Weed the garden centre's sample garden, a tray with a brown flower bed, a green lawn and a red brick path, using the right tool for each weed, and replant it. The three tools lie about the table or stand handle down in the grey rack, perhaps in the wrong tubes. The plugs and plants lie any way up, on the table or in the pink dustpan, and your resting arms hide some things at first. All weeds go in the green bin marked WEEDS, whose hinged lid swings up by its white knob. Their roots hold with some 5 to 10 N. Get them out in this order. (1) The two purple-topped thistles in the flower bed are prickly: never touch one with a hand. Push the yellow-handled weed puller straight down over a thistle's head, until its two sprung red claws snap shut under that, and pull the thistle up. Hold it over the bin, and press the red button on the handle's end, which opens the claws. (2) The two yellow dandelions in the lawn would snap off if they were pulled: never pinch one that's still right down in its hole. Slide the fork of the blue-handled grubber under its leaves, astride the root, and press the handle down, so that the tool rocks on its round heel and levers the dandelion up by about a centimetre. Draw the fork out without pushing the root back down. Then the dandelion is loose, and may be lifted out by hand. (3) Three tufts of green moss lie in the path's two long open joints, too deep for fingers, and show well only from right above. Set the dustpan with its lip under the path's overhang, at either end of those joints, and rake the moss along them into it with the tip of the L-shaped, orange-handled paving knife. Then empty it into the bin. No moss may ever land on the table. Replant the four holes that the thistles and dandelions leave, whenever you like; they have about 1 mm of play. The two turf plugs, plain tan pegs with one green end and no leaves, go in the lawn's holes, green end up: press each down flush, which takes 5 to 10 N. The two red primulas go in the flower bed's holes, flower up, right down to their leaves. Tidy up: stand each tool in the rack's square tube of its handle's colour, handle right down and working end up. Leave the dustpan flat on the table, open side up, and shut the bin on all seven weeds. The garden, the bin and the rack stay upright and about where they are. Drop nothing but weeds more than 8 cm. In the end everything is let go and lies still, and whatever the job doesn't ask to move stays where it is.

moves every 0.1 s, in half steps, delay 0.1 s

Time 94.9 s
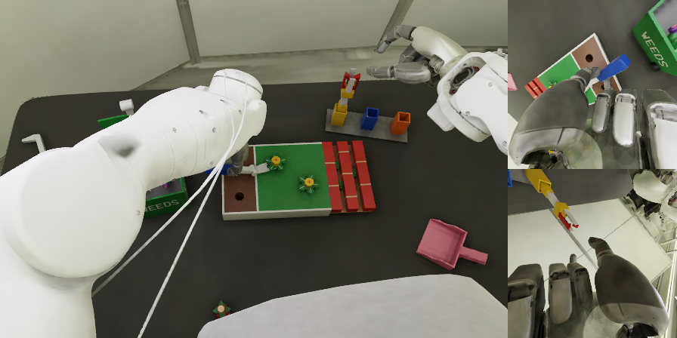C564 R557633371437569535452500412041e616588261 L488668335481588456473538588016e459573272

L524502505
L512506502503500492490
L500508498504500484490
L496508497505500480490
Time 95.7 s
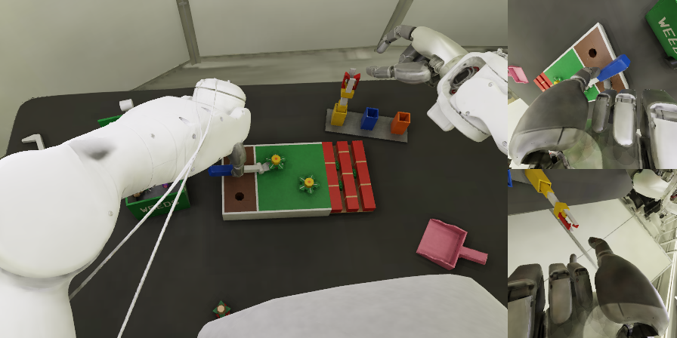C564 R557633371437569535452500412041e616588261 L488671335499592462480537591016e451573271

L496508497507500481490
L498508498506500483490
L498506498504500486490
L490500497500500498490
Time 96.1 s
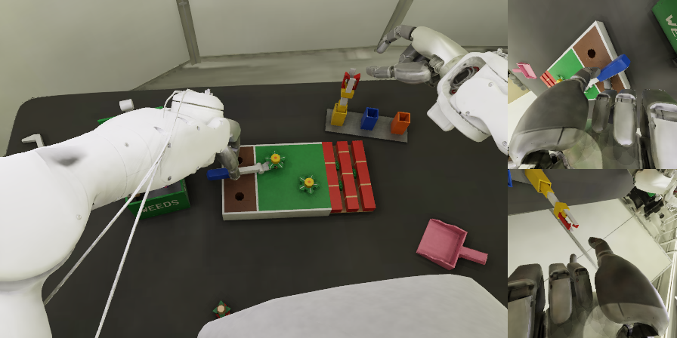C564 R557633371437569535452500412041e616588261 L487673335510593466485535592016e446574270

L485494494497500506490
L481492493497500510490
L481494493497500510490
L479496493
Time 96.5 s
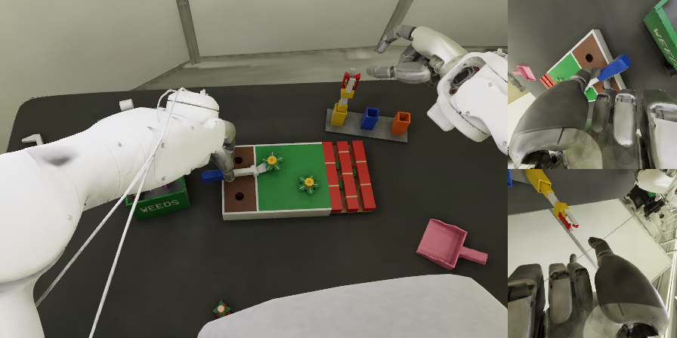C564 R557633371437569535452500412041e616588261 L483672333504593463483537591015e444572269

L475498493
L476498495
L477490493
L471480490
